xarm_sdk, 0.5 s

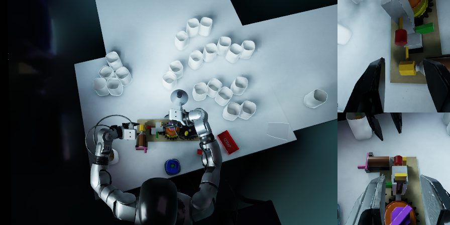R 364 -8 194, 1 85 -53, 100 -1 1, 37. L 345 135 137, 33 -70 -63, -89 -1 -45, 42. Camera 77 -22 1150, 33 0 -94, -1 -100 0
right.set_servo_cartesian([364.0, -7.6, 193.8, 179.4, -57.8, 89.7])
right.set_gripper_position(393)
left.set_servo_cartesian([345.2, 134.7, 136.7, -144.3, -38.8, -113.8])
left.set_gripper_position(442)

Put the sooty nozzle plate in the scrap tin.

right.set_servo_cartesian([364.2, 6.9, 170.5, 179.3, -57.9, 89.8])
right.set_gripper_position(381)
left.set_servo_cartesian([345.4, 134.6, 136.9, -144.3, -38.8, -113.9])
left.set_gripper_position(445)
